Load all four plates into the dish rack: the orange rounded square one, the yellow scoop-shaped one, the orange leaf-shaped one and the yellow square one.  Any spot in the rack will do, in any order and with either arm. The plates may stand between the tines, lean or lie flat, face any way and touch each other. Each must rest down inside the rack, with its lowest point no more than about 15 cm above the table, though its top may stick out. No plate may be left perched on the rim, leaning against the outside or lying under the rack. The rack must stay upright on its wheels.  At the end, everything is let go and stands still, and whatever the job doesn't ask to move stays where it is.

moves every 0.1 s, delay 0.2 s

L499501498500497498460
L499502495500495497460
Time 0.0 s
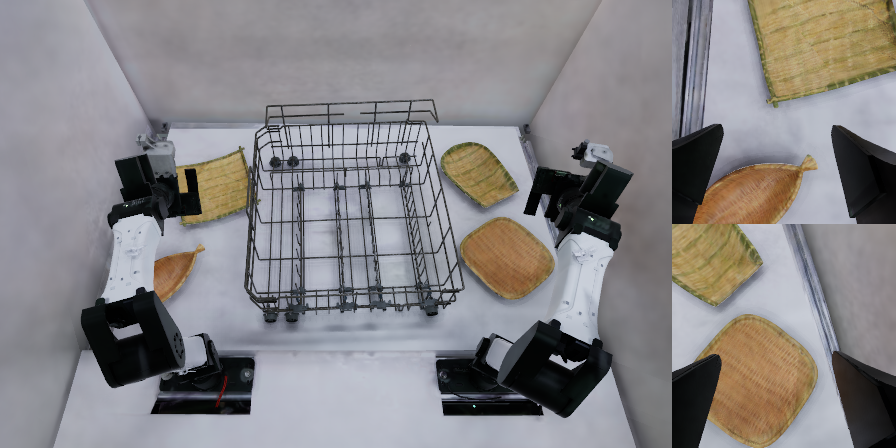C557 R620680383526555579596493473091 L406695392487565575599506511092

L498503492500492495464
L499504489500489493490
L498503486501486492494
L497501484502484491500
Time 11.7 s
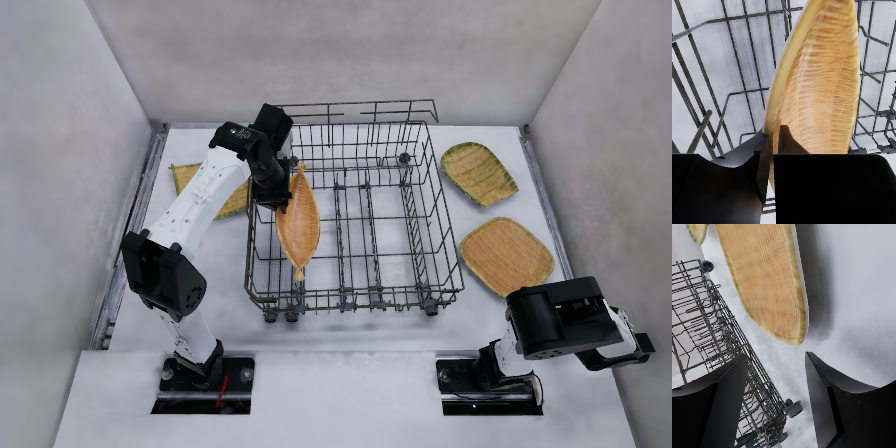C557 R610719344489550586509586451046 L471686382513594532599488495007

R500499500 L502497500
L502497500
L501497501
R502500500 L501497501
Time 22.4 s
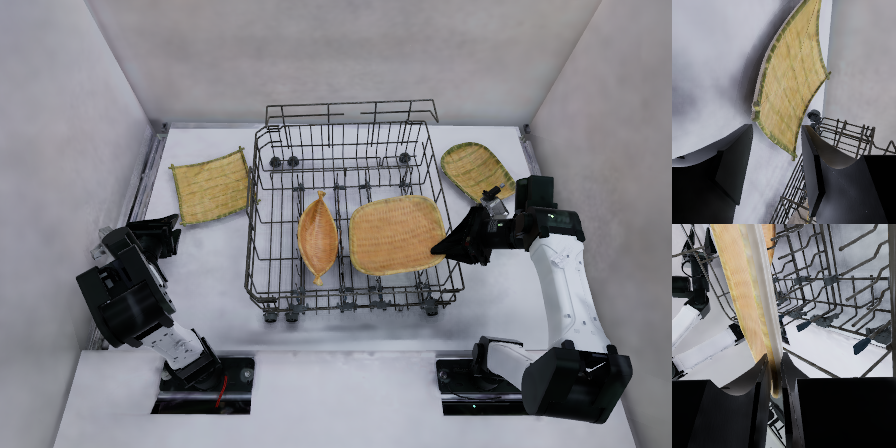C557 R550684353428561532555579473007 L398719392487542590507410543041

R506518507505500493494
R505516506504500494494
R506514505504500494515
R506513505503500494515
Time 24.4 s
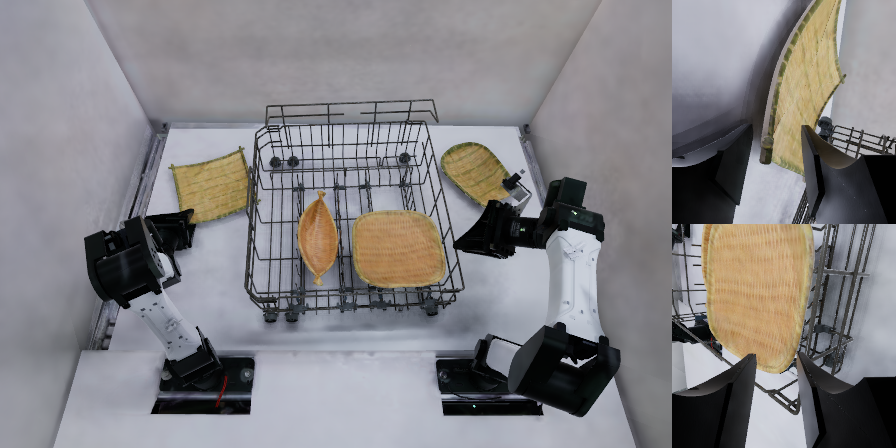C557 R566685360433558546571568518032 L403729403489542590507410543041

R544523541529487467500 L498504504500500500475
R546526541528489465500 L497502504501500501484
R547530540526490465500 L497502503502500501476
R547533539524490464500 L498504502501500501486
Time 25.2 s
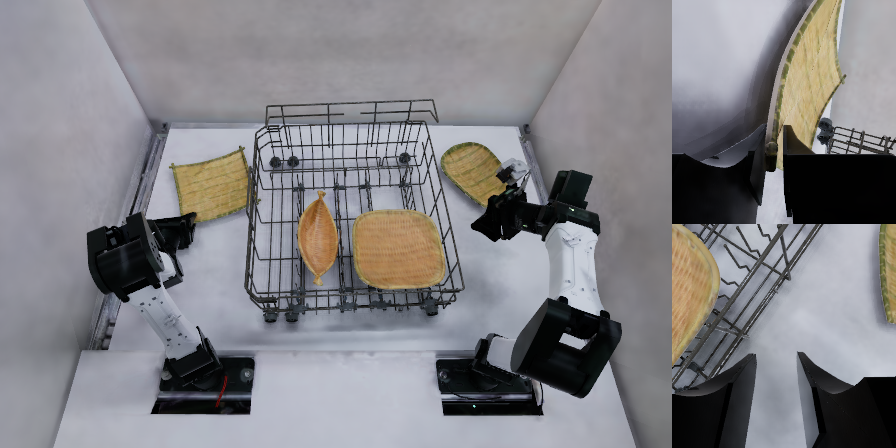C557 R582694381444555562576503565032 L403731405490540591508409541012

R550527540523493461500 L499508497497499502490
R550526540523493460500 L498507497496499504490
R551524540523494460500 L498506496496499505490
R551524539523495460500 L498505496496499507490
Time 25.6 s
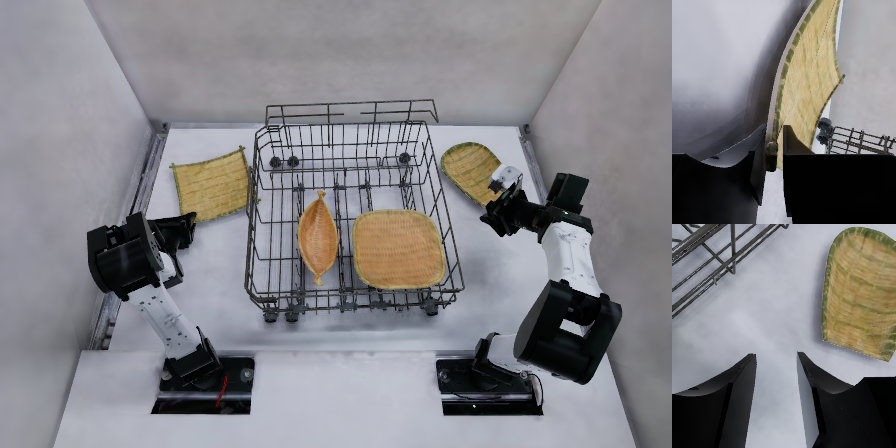C557 R589700390450553568565471570032 L403730405490540591508409541012

R550522538522495459500 L497503491497500508490
R549521537522496459500 L496502487497501508490
R547520534520497460500 L492503478497501507490
R546521531518498462500 L488504472496501506490
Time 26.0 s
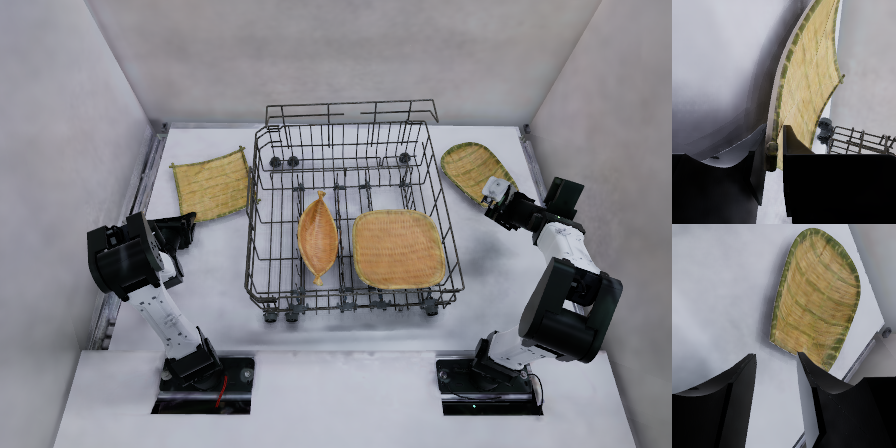C557 R599707401457550575541436565032 L403730404489539591509409540012

R543520527515500465500 L487506470494500504490
R540519524513501468500 L488508473493500503490
R537518520511502471500 L491503479492500502490
R535517517509503474500 L493498482492500501490
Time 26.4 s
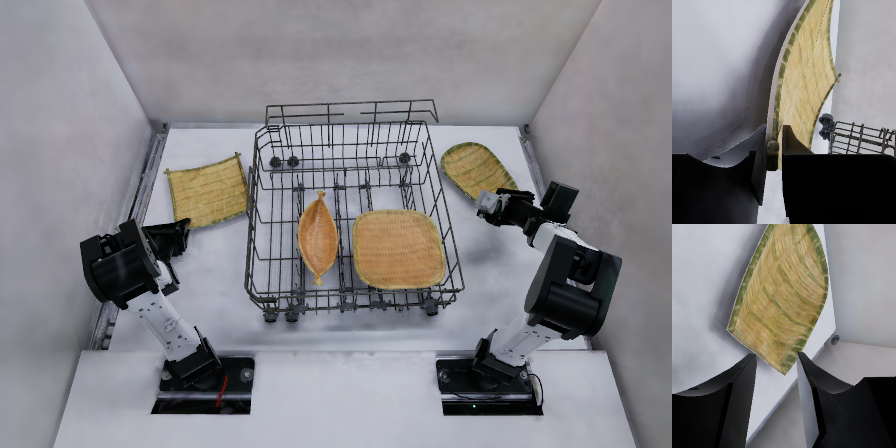C557 R605712409462547580516418555032 L399728398488538592511409540011

R533517514507504477500 L494489486492500501490
R531517511505505479500 L494483490494500501490
R528517509504506482500 L495480494495500502491
R527517507503507484500 L493479498496500502492
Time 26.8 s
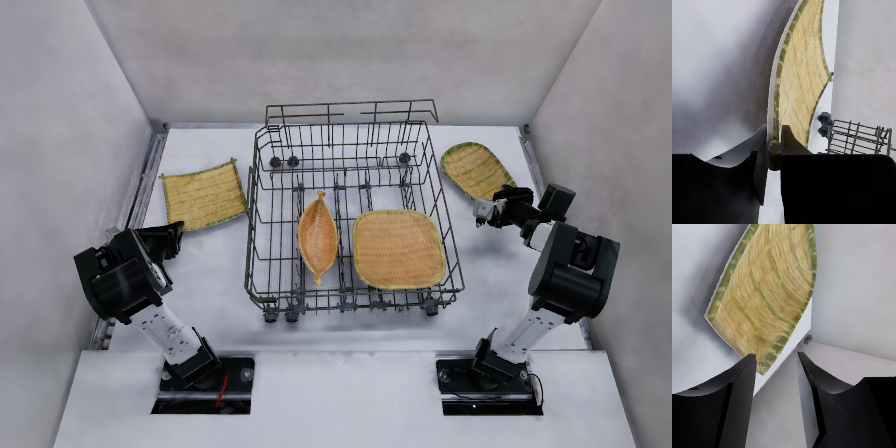C557 R609715414465544583499412547032 L398724394487541591511410542008

R526518505501507486500 L493479500498500503493
R525519503499508488500 L491475503501500504493
R524517501498508490500 L492477504502500505493
R523514500498509491500 L492478506503500505493
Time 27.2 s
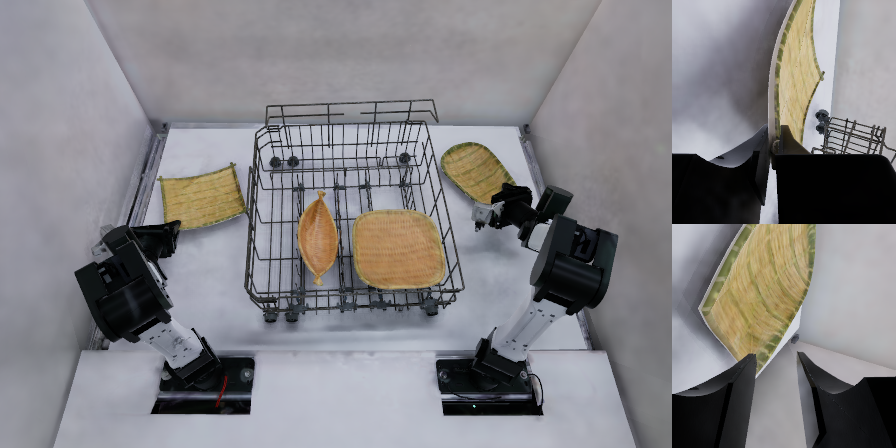C557 R610717417467543584492410543032 L398721393488545589510412546008

R523512499498509492500 L492479507504500505493
R522512499497510493500 L492480507505500505493
R522513498497510494500 L492480508505500505493
R521514498496510494500 L492480508505500505493
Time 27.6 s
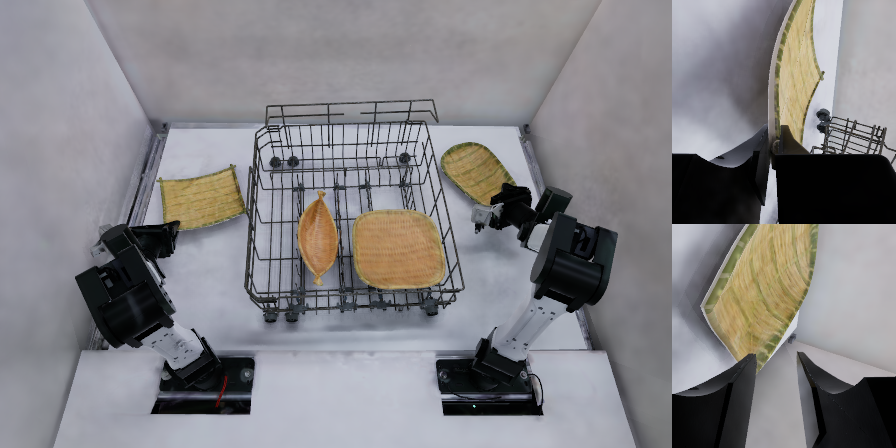C557 R611718417467542584488410541032 L397720392488546588510412547008

R519513498496509495500 L492481507505500505493
R515510498497507496500 L492482507505500505493
R511506498498506497500 L494483506505500504493
R507503499499504498500 L496486506505500502493
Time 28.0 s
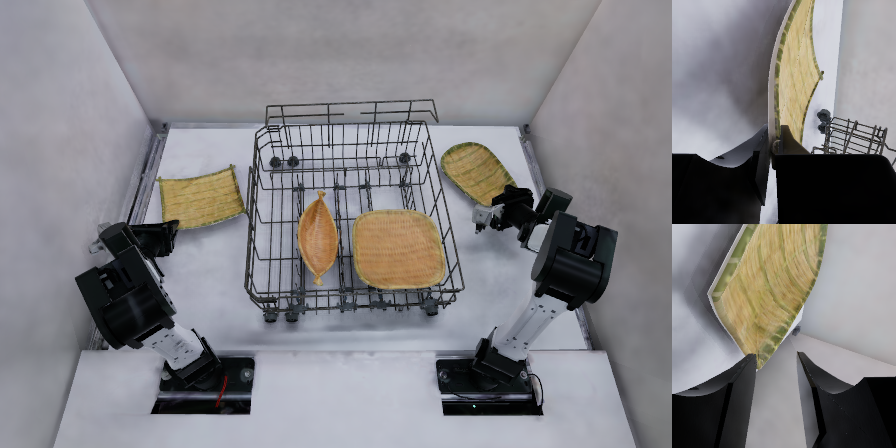C557 R614720417472545585488411543032 L397720392487546588511413548007

R504501500 L499488505505500501493
L500492504504501500493
L500493503503501500493
L501493503503501500493
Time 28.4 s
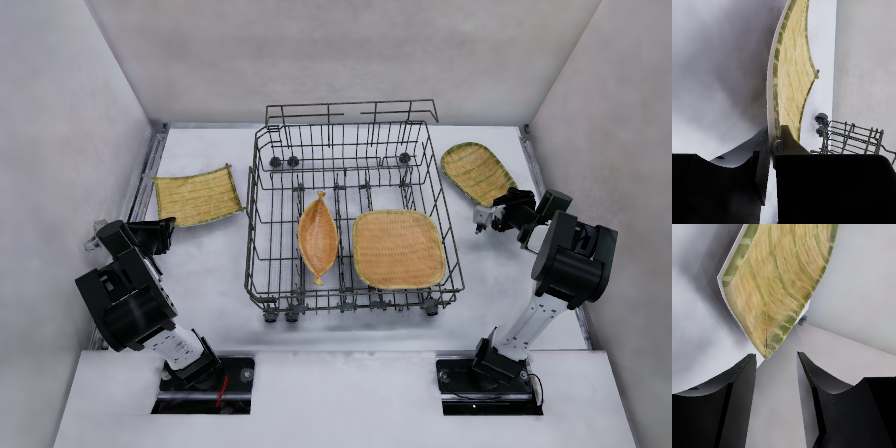C557 R617721416477547585487412545032 L395718393485545588513413547007

L501494503
R499499501 L501495502
R499499501 L502496502
L502498501
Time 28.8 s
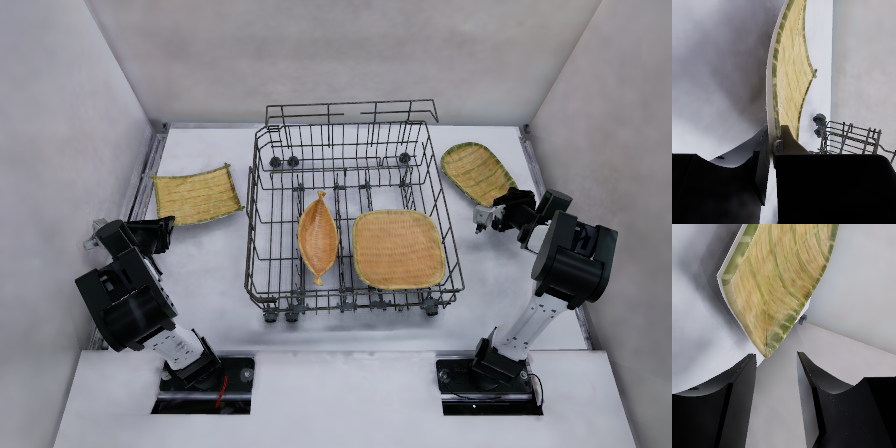C557 R617721416478547585487412545032 L395717394485543589514412545007

R499498501
R499498501
R499498501
R499498501
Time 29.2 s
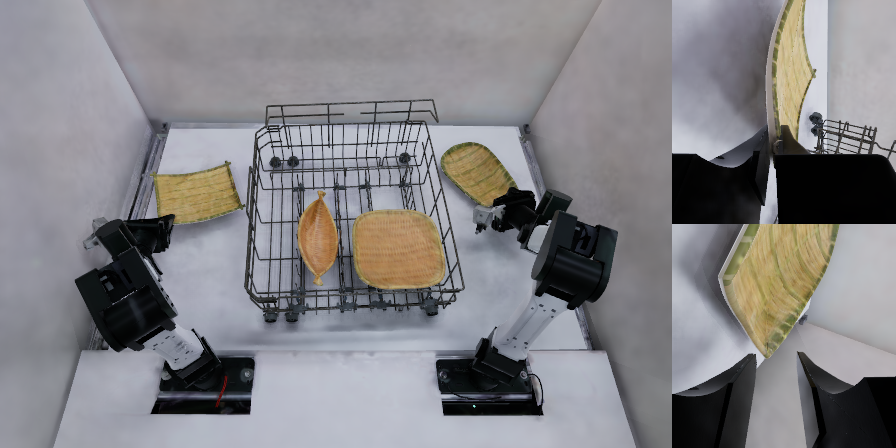C557 R617722416478547585487412545032 L395716394486542590514411544007

R499498501
R499498501 L500499499
R499498501 L501497498498500499493
L501493498
R499498501 L502491497497500498493
L499488497496497496493
L496487496495495495493
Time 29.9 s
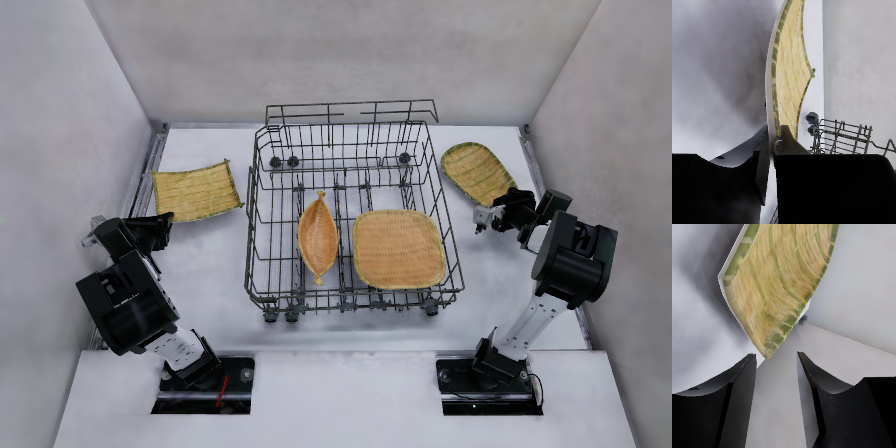C557 R617722416477547585487412545032 L395712394485540590515411542008

L490480495493490492493
L484474495492485489493
L487460497492484487493
L491449498492485486493
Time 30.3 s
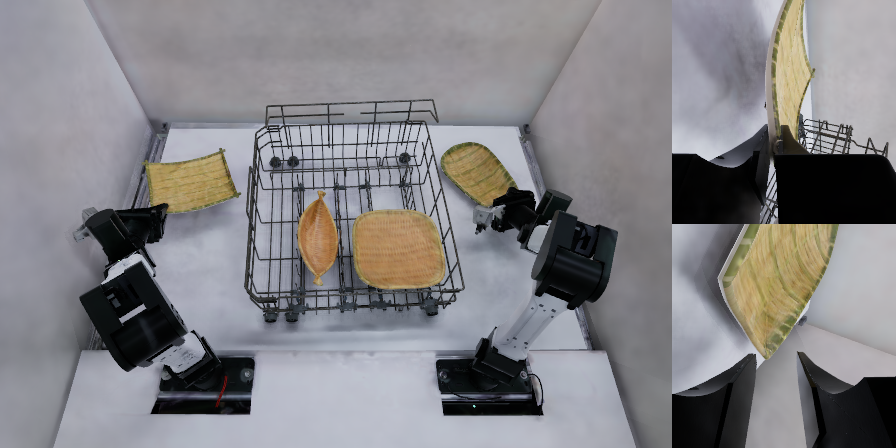C557 R616721416477547585487412545032 L394703395484540590512410542008

L506444500491491485493
L518443501490496485493
L534448502489501485493
L543453501489504486493
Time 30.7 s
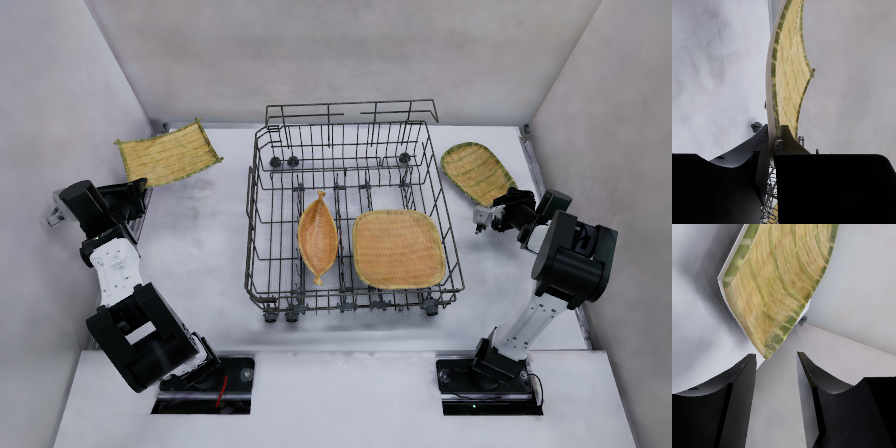C557 R616721416477547585488412545032 L390679397477539589501408540008

L549459499489507488493
L552460499490508491493
L556465497492511496493
L560470497493513499493
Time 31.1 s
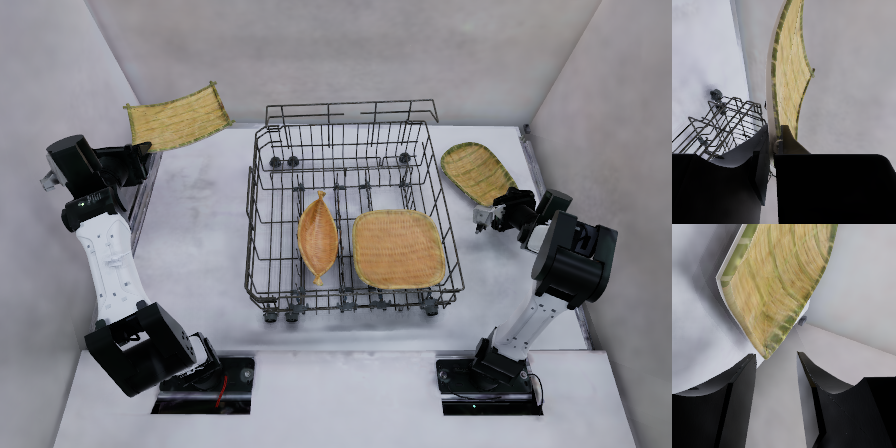C557 R616721417477547585488412545032 L406652400489539591498408539008

L564485494494515505493
L567496491494516509493
L568511486495516514493
L567518480497516518493
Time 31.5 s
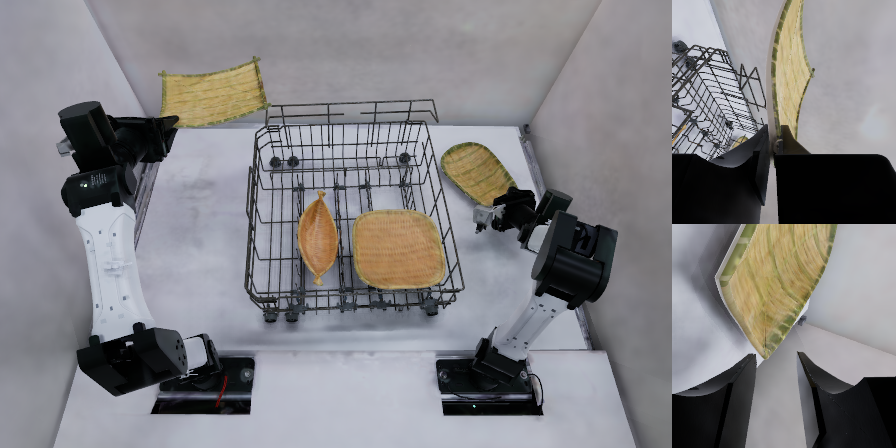C557 R617721417477547585488412545032 L428637399507536593507407536008

L562526475500514520493
L558537474502511520493
L550554478501506516493
L545562485502501513493
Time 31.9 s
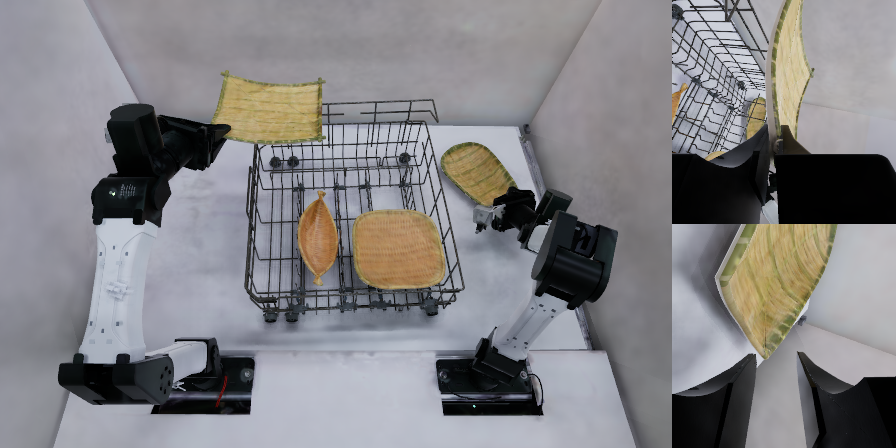C557 R617721417477547585488412545032 L451637390522535591525408530008

L531567494500494509493
L519568500498487506493
L504555508498482503493
L496544513498480502493
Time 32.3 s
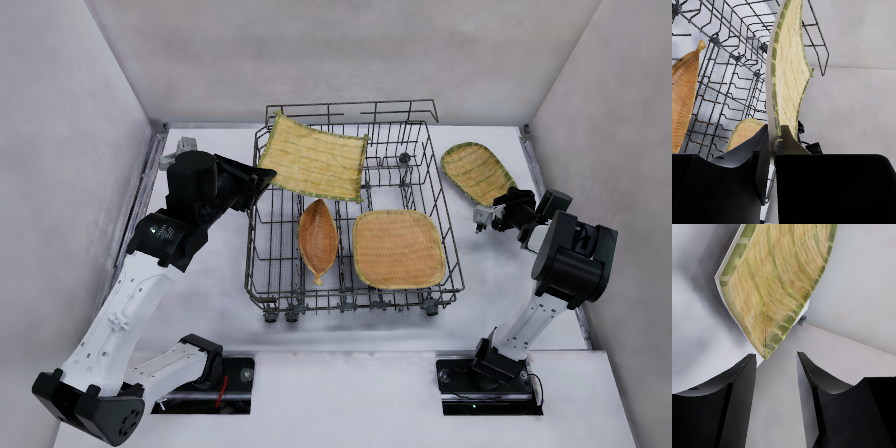C557 R617721417477547585488412545032 L471658378530540587539412527008

L490531515499481502493
L491524514500483501493
L492519512500487502493
L493518510500490503493
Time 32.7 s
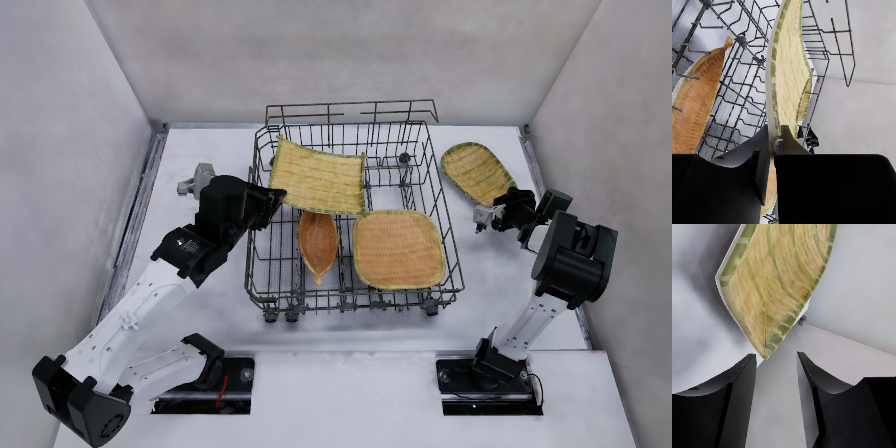C557 R616721417477547585488412545032 L471667379520543588535413534008

L493517509499492504493
L494516508499493504493
L495517507498494504493
L495517507498495505493
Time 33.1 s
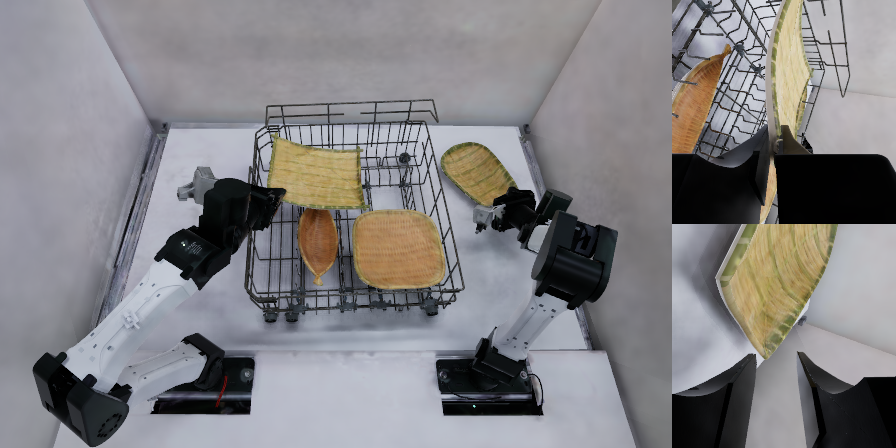C557 R616721417477547585488412545032 L471667380517542589533412535008

L495517506498495505493
L495513505499496504493
L496507503500497502493
L498500502
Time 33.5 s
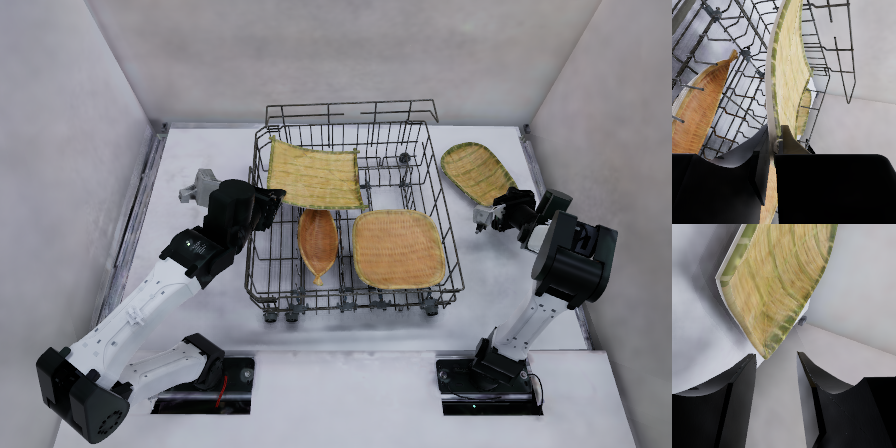C557 R616721417477547585488412545032 L470671381513543589534413537008

L500496501
L500497500
L501498499
hold
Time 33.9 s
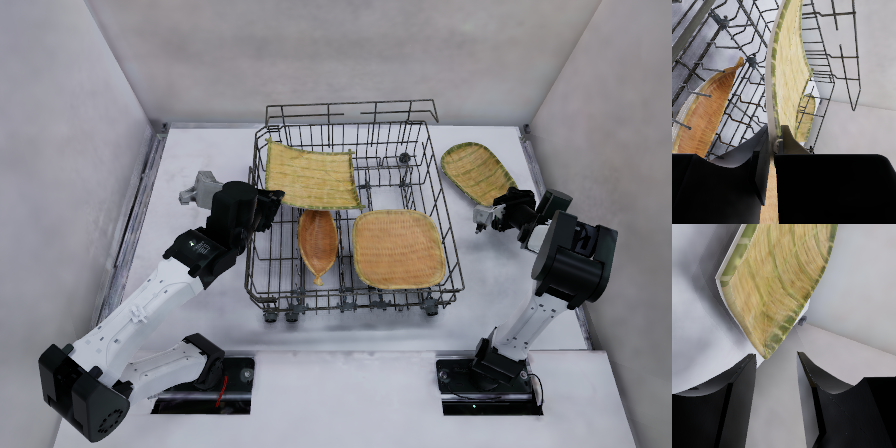C557 R616721417477547585488412545032 L469672382510543590534414537008

hold
R501503501501501499500 L502502500500501499493
R501506502502502499500 L503505502501501497493
R500514504502503499500 L503515502502501497493
R499523504501504499500 L503525501501501497493
R494532506498504500500 L502529499
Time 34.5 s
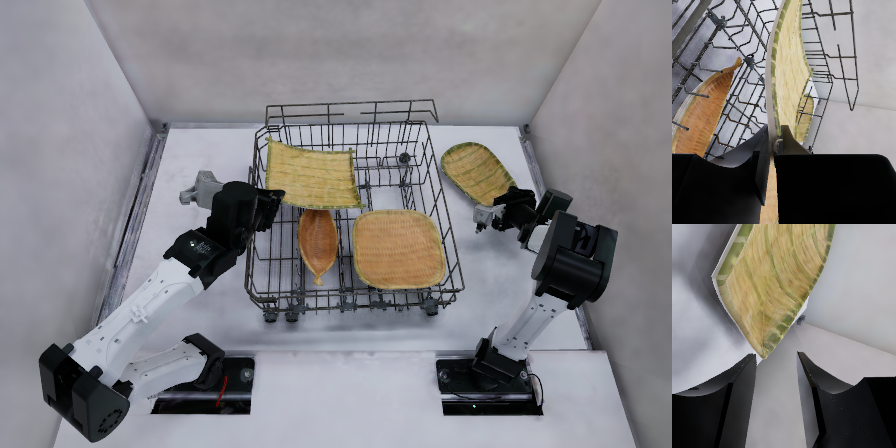C557 R617720417477545586487411544032 L470672382511542590533413536008

R488535508497503501500 L502526499
R487528510497502500500 L502516499501501497493
R488521512 L502509500502501497493
R492512512 L502505500502501497493
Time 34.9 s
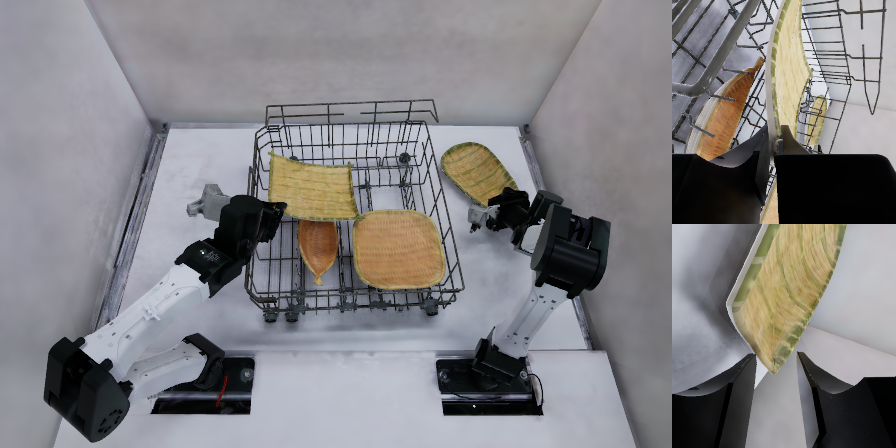C557 R614728420478546586489411545032 L470685382510545589534415539008

R495506513 L502507499
R499504508501502499491 L501509498500501498514
R501506504501502499491 L501511498500502499514
R501507502501501499480 L501518497499502500524
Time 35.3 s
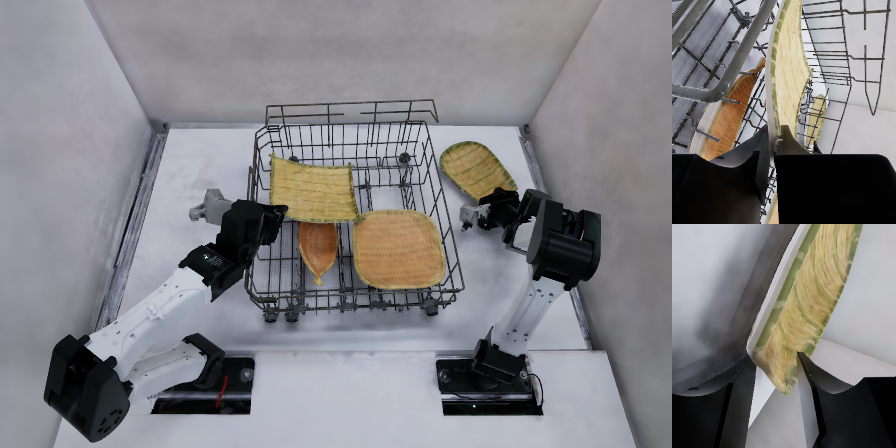C557 R612730423478547585489412546032 L470686382511543590533413537008

R501506502501501498486 L499533494496502502513
R501506502502501498479 L498540492494502503509
R501505502502501498488 L498540491494502504500
R502504502502501498492 L496533486493502505500
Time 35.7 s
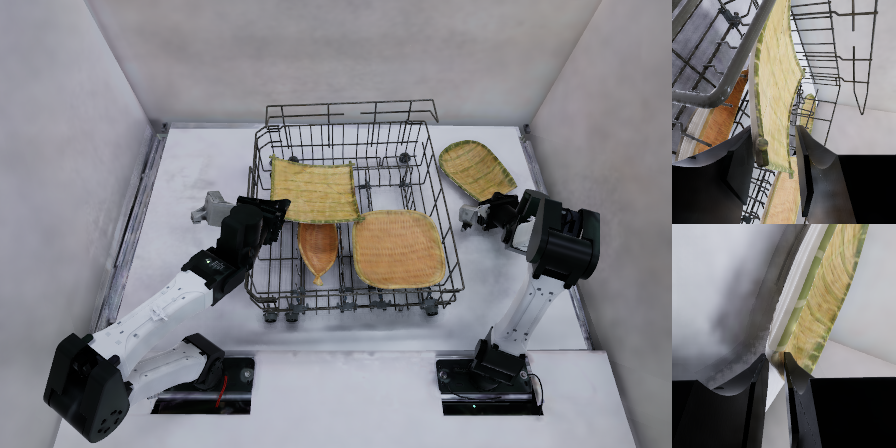C557 R612732423478548585490412547010 L471687383512538592529410533032

R501505500501501498493 L494527481491501506500
R501504500501501498493 L491518473490500507500
R501503500 L488513466489500508500
R501501499 L484502465489499509540
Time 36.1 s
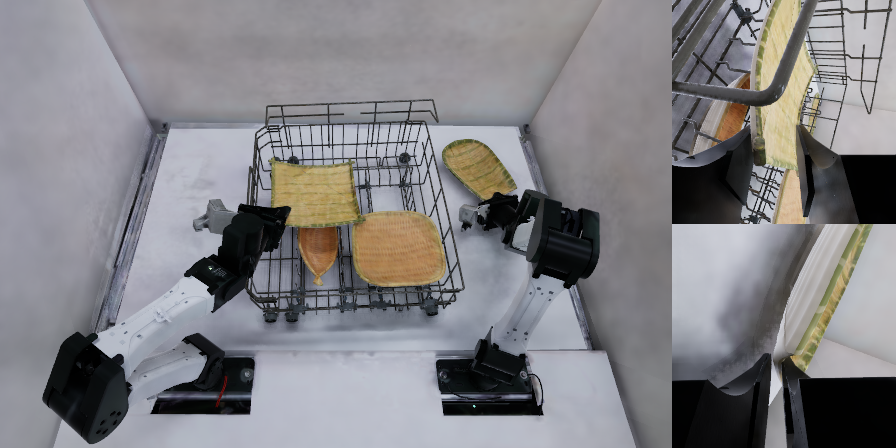C557 R612732423478548585490412546008 L471690380513538592527410533032

R500499498500501499493 L482491467489498510540
R500493498 L481480476490496509540
R500487497498501499493 L480482482490496509521
R500477496497503501493 L479497486488496511516
